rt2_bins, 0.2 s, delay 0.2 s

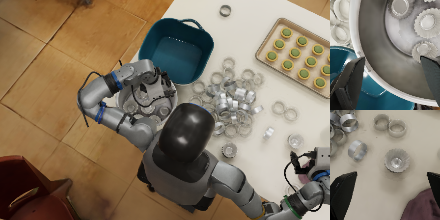R 220 -343 119, 67 41 -62, 47 -88 -7, 82. L 192 182 139, 15 -18 -97, -64 73 -23, 63. Camera -187 -41 1183, 29 15 -94, 47 -88 0

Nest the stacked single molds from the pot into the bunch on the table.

0 128 128 128 128 128 128 0 131 141 106 141 133 135 55
